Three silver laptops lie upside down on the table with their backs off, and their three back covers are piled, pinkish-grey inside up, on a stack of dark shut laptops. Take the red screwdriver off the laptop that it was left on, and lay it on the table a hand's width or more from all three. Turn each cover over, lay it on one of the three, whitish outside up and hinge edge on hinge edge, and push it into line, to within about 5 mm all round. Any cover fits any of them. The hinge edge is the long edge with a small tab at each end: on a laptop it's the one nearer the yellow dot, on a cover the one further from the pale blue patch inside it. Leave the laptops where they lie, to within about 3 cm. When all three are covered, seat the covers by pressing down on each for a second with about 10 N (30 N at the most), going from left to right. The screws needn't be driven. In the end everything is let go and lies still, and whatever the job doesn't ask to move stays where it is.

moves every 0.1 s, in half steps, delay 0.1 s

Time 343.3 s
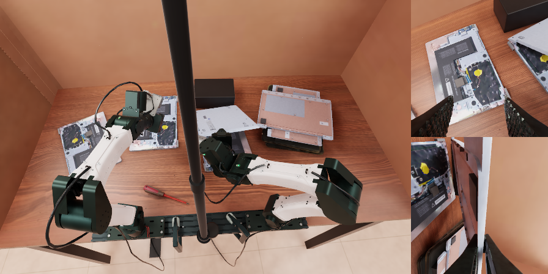C557 R513675370504530595495405530007 L450678387512572568594514470054

R534520505507514491493 L490520497496498504500
R532532503507512489493 L490520497496498504500
R526540498505508486493 L490520497496496504500
R520538498505504486493 L490520497496496504500
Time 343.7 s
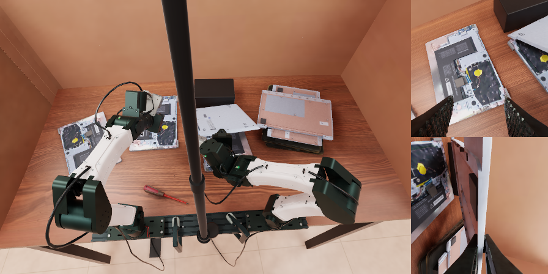C557 R513676371505526596497403526007 L450678387512572568594514470054

R518534496503504486493 L490520497496498504500
R518528496501504486493 L490520497496498504500
R518522497499504488493 L490520497496498504500
R510514497499502494493 L490520497496498504500
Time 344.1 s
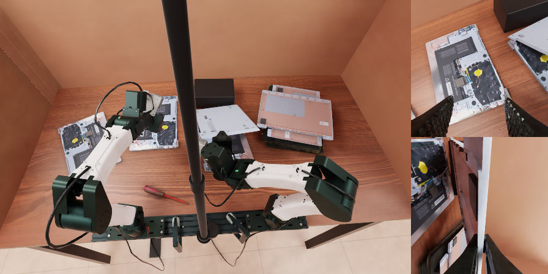C557 R514679371505524597496403524007 L450678387511572568594514470054

R500512496496498498493 L490520497496498504500
R502512496 L492520497496498504500
R502510496 L492520497496498504500
R502508496 L492516499
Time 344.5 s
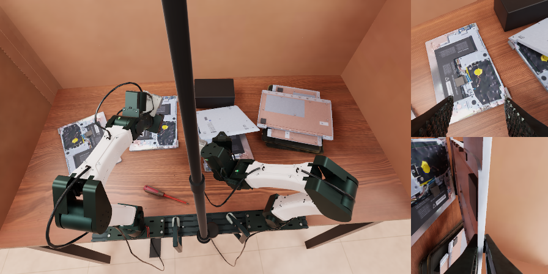C557 R513679371505525597494403526007 L449679387511573568594514470054

R504506496 L492514499
R504506498 L492514499
R506506499 L494514500
R506506499 L494514500
R506506499 L496510500
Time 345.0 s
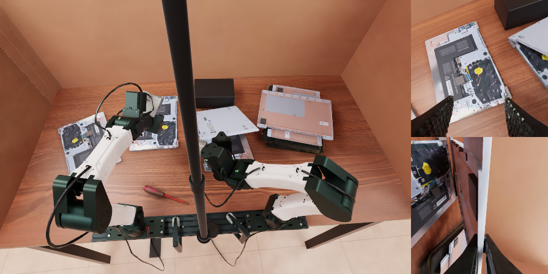C557 R513679371504526597495404526007 L449680387511573567594514470054

R506506499 L496508500
R506506499 L496506500
R506506499 L496506500
R506506499 L496506502
R506506499 L496506502
R506506499 L496506500
R506506499 L496506502
R506506499 L496506500
R506504499 L496504502
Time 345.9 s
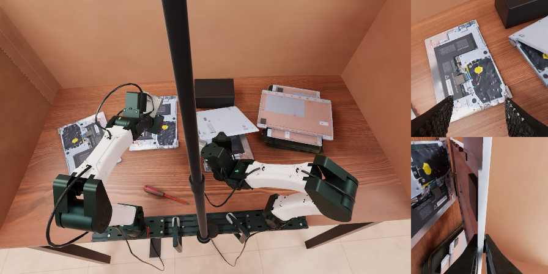C557 R513680370504526597495404526007 L449680387511574567594514470054

R504502498 L496504502
L496504502
L496504502
R504490504502504502493 L496504502
R503480508504504504493 L496504500
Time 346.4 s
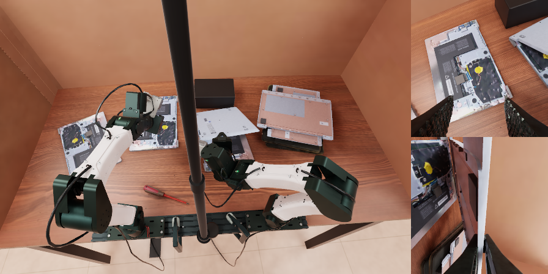C557 R514680370504526596494404526007 L449680387510574567594514470054

R503466512507504511493 L498504500
R501452516509506515493
R499452514509504513493
R499454512507504513493
